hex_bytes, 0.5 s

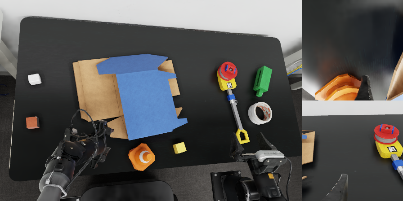R 506 665 70, -6 35 94, 100 4 5, 100. L 48 760 59, 49 83 28, 12 -38 92, 57. Camera 850, 24 94 25, 97 -25 0

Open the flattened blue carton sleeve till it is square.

80080080080080080000080B8108BB8487D86B16D8
